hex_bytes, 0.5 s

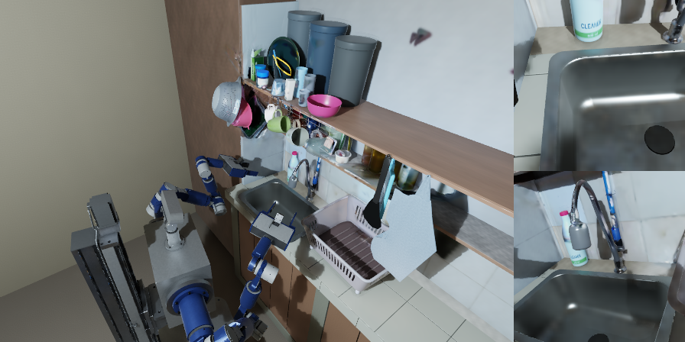R 112 855 958, 41 3 91, 88 26 -40, 86. L -32 926 1368, 76 47 45, 50 0 -86, 86. Base. Head 0 15. Camera 765, 0 56 83, 100 0 0

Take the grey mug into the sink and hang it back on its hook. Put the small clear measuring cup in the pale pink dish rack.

8008008008008008000008008008008008008000009307B37D6800800
